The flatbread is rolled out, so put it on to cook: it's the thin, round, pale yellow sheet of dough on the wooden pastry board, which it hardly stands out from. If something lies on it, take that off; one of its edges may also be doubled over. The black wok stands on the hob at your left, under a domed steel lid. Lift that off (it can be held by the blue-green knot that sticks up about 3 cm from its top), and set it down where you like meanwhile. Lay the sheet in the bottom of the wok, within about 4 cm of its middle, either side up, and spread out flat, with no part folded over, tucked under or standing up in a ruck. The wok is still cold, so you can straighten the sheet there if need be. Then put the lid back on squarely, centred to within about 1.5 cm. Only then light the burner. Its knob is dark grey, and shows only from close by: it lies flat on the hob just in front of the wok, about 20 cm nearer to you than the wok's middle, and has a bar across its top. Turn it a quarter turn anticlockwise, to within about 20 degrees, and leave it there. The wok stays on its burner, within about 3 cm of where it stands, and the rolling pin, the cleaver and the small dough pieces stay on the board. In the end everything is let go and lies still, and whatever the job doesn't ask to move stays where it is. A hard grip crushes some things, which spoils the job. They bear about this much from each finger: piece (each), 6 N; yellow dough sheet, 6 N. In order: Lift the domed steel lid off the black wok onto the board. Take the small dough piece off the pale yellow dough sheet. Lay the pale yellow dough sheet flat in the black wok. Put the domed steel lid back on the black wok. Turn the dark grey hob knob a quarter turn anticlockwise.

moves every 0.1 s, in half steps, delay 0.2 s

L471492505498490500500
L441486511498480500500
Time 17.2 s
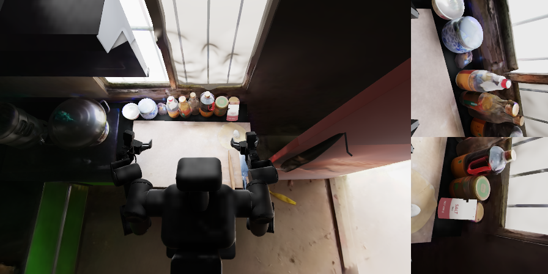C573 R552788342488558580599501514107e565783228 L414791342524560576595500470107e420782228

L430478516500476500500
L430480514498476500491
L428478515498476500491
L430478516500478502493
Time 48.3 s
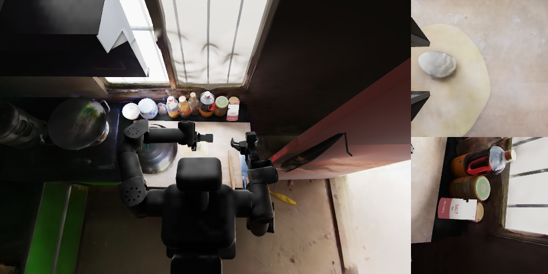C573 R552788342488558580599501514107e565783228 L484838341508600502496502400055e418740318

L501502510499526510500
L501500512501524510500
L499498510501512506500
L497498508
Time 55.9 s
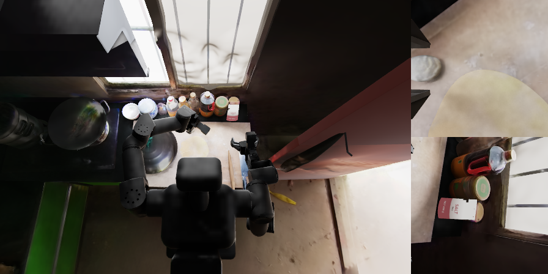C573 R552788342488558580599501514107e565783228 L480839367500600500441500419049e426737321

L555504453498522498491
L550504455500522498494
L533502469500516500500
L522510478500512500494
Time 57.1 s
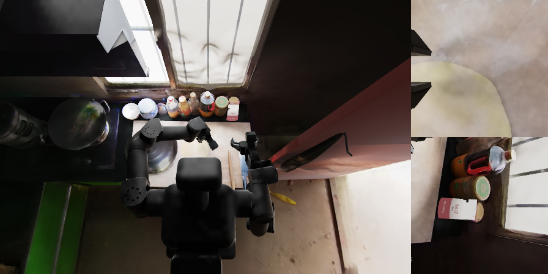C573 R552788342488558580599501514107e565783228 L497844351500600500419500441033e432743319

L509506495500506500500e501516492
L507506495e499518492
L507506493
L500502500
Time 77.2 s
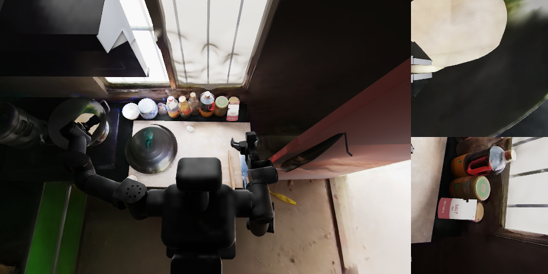C573 R552788342488558580599501514107e565783228 L317828352480596517569526432010e372732282

hold
L504504500
hold
hold
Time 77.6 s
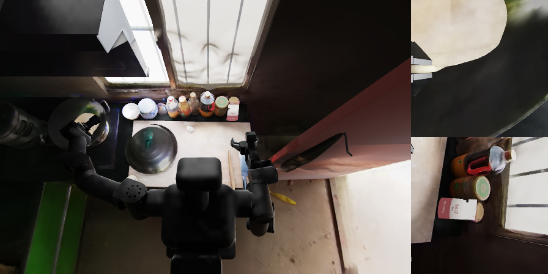C573 R552788342488558580599501514107e565783228 L317828352480597517569526432010e372732282

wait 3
L500500500500500500518
L500500500500500500518
L500500500500500500513
hold
hold
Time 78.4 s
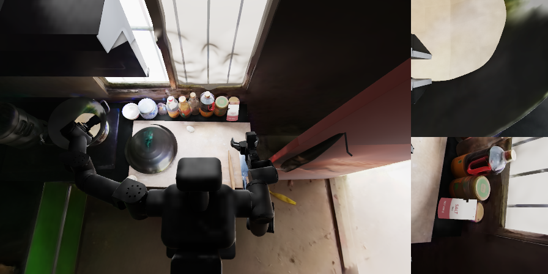C573 R552788342488558580599501514107e565783228 L317828352480597517569526433026e372732282

hold
hold
hold
hold
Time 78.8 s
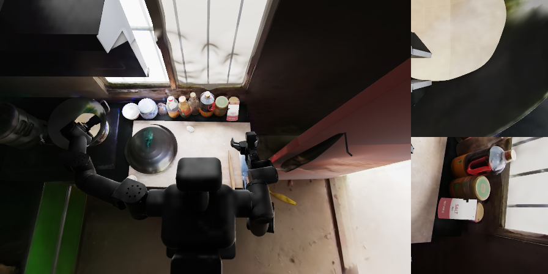C573 R552788342488558580599501514107e565783228 L317828352480597517569526433028e372732282

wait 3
L500454504507498491500
L499408506512496481500
L504386502518494478500
L524392500522494476500
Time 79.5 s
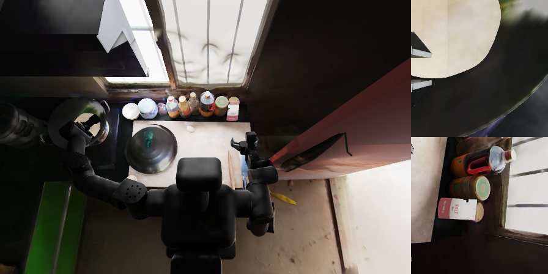C573 R552788342488558580599501514107e565783228 L319823352486597519571523433028e370729280

L545428492518494480500
L554458485514496483500
L566474482509498485500
L534484485505498492500
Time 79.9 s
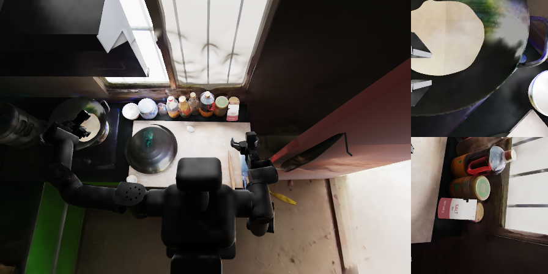C573 R552788342488558580599501514107e565783228 L326806352500595531577520439028e364719267

L538490485507498491500
L556492483509496487500
L565496476509498487500
L536498481505498492500
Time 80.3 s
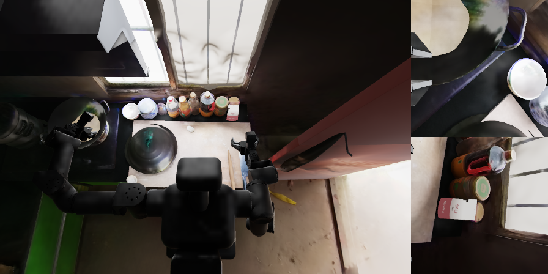C573 R552788342488558580599501514107e565783228 L337803350508593537580516442028e362716259

L536504481505498490500
L554508481507496487500
L565512474507498485500
L538508481505500492500
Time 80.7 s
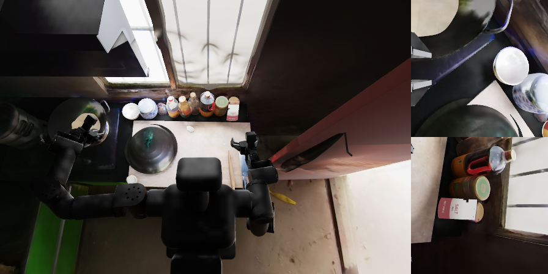C573 R552788342488558580599501514107e565783228 L348803348515589543582513444028e362713252

L536508479505498492500e501482486
L554508481509496487500e502480482
L563518470507498487500
L536514477503498492500
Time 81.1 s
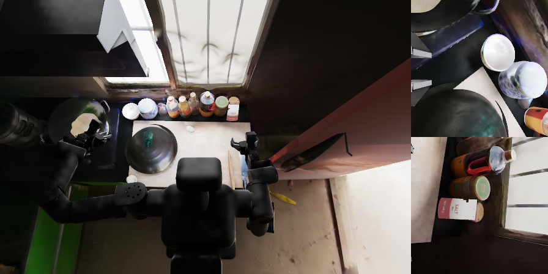C573 R552788342488558580599501514107e565783228 L359804345522585549584509446028e362711248

L540512482503498490500
L556510485507496487500
L568516478507498485500
L538510483505500492500
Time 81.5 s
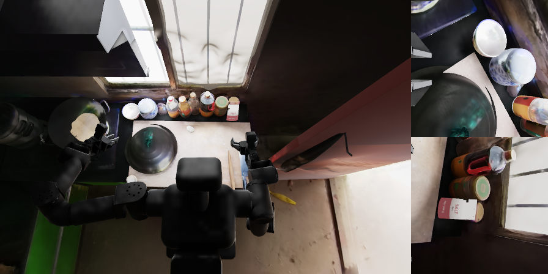C573 R552788342488558580599501514107e565783228 L370806342528580553585505448028e362709245

L538512483503494494509
L553512487507488495509
L572518481507490493506
L542512484503494494500
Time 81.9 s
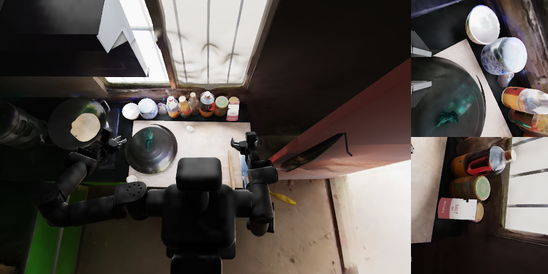C573 R552788342488558580599501514107e565783228 L380808340530575558587502452033e362709244

L541514488500492496515
L555516493504484498514
L574518487502486496509
L549514489500492496500
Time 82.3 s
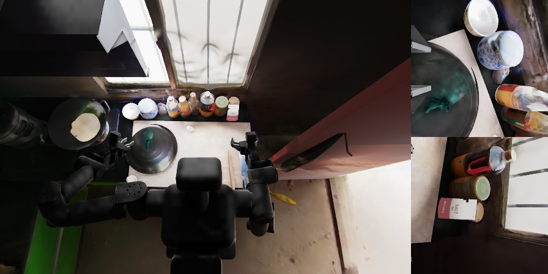C573 R552788342488558580599501514107e565783228 L390811339527572564591502459045e362710244

L539510494502494496516
L535510495502492498515
L539512492500494498510
L531510495500494498500
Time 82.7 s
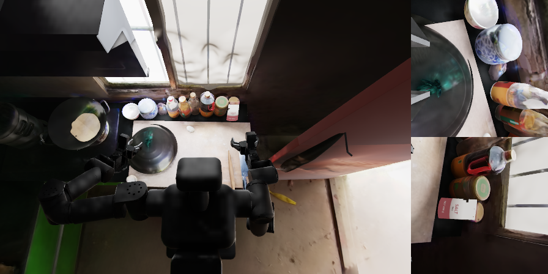C573 R552788342488558580599501514107e565783228 L400813337523570567594501467059e362712246

L522508496
L518506496500496498500
L514504497
L514506495500498500500
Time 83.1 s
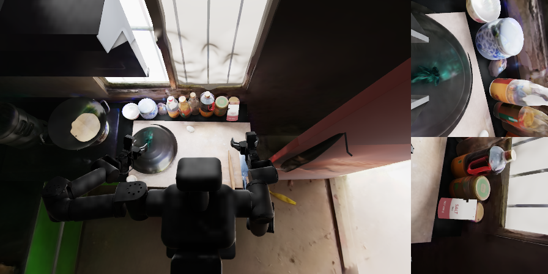C573 R552788342488558580599501514107e565783228 L405815337521570568596501470064e362714248

L512504497
L512504497500498498500
L510504499
L508504497
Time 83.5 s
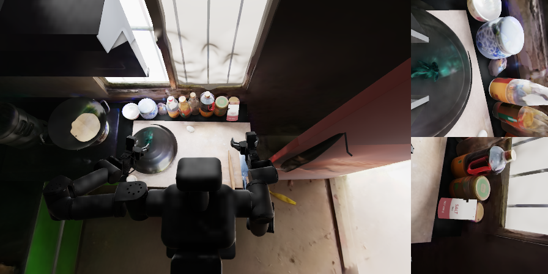C573 R552788342488558580599501514107e565783228 L408815337519570569596501472064e362715249

L506502497
hold
hold
hold
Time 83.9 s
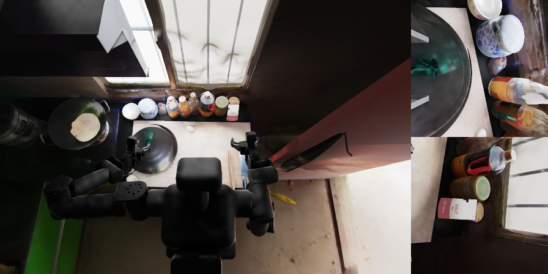C573 R552788342488558580599501514107e565783228 L409816336519570569596500473064e362716251

hold
L504524516502498500500
L509542531
L511546531
L508538527
L503522514
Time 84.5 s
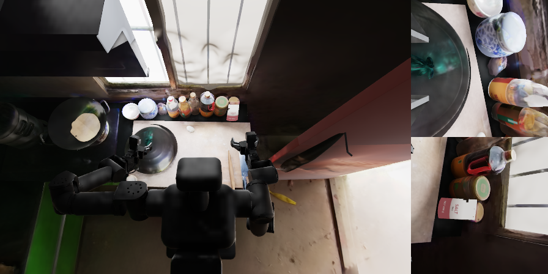C573 R552788342488558580599501514107e565783228 L410821340519569570596500474064e362720255

L501516510
L499518514
L503518514
L501516510
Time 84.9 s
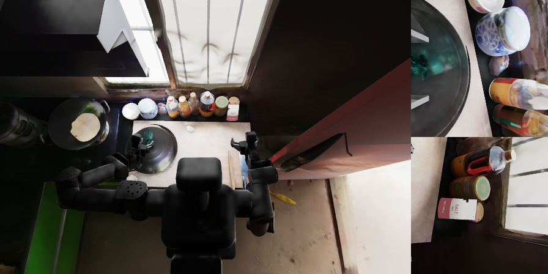C573 R552788342488558580599501514107e565783228 L411825344519569570596500474065e363724260

L499512508
L499510508
L499510508
L499510508
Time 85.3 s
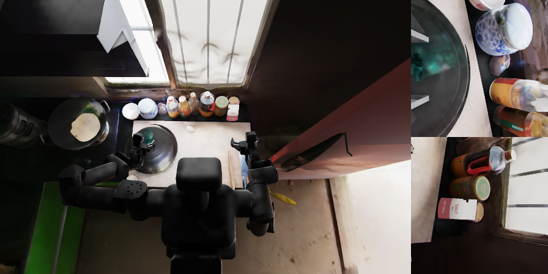C573 R552788342488558580599501514107e565783228 L412828346519569570596500474065e364727263

L499510508
L499508506
L498504504500498500460
L498500502500498500460
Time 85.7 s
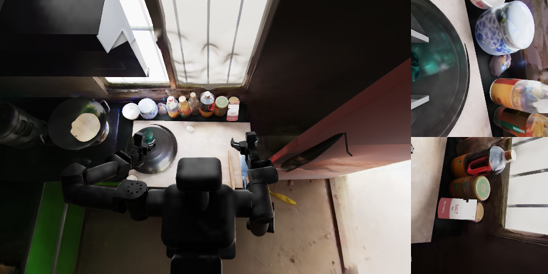C573 R552788342488558580599501514107e565783228 L412830347519569570596500474065e365728265

L498500500500500500460
L500500500500500500465
L498500500500500500465
L498500500500500500465
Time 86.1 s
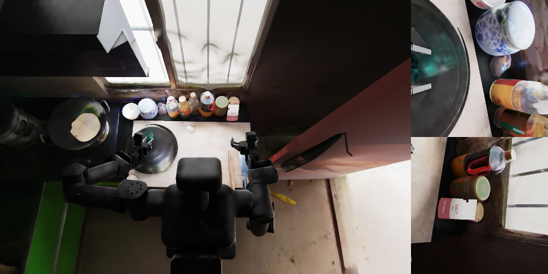C573 R552788342488558580599501514107e565783228 L412830348519569570597500474036e365728265

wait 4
L496470502
L494440501
L483402512504492500490
L472384516506486501490
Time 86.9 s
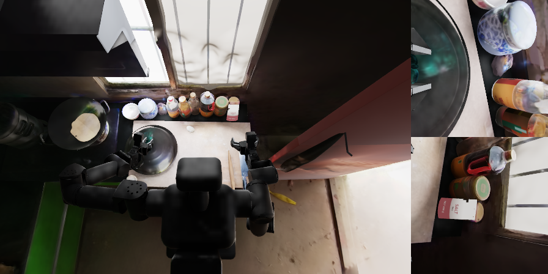C573 R552788342488558580599501514107e565783228 L412828346519570569597500474036e364726263

L462378519506480501490
L456378520506476501490
L448382521508474501490
L442388523508474501490
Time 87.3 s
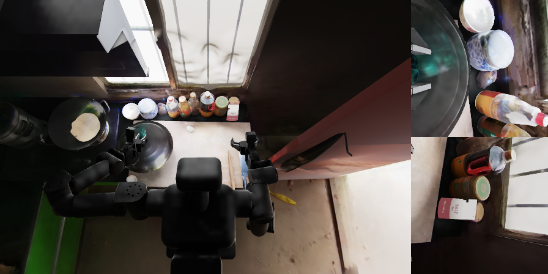C573 R552788342488558580599501514107e565783228 L405808347510570570599500486036e362716252

L438416522506478501490
L437440524506480503490e504474482
L434456522506480503490e503478490
L457474514504488502490
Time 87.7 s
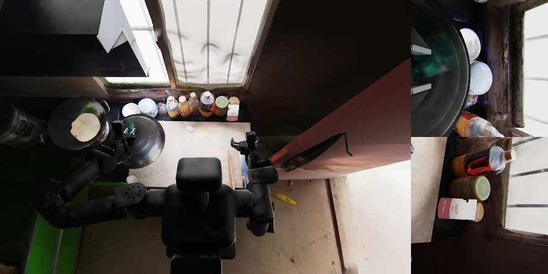C573 R552788342488558580599501514107e565783228 L394790350497569573600500503036e362709243

L453486512502488502490
L438488516502486500490
L424486521504482500490
L448486517504488502490
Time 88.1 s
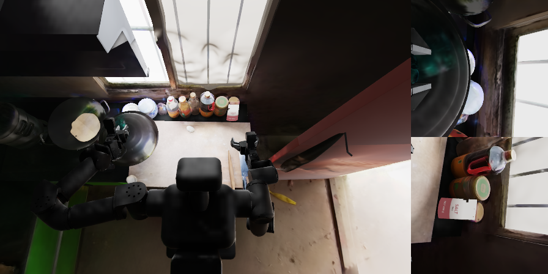C573 R552788342488558580599501514107e565783228 L383787353489568573599501514036e363707242

L452488518504488502490
L440488520502486500490
L428488523504484500490
L454488520504490500490
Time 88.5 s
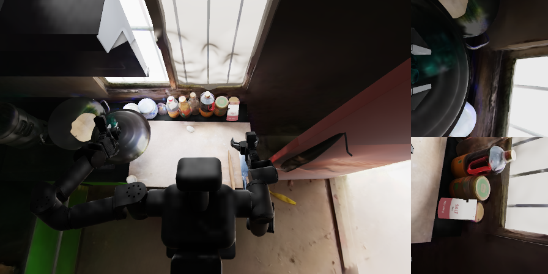C573 R552788342488558580599501514107e565783228 L371786355482568571597501524036e363707242

L456490520502488500490
L442488523502486500490
L427486525504484502490
L454488518504490500490
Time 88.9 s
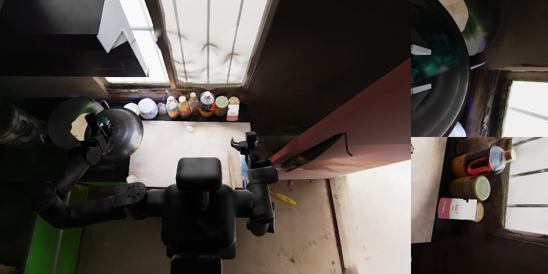C573 R552788342488558580599501514107e565783228 L359785358475568569594501533036e362708244

L456490518504490500490
L442490523504486500490
L428486523504482502490
L454488518502488500490
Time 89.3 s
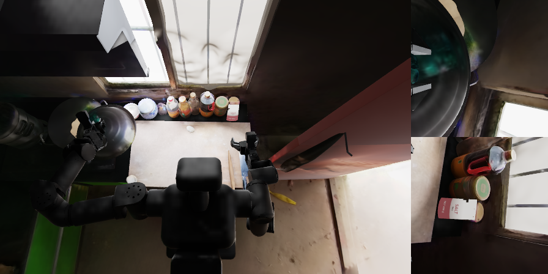C573 R552788342488558580599501514107e565783228 L347785360468567567591501542036e362709246

L456488520502490500490
L442488523504486500490
L430486524504484500490
L454488518504490500490
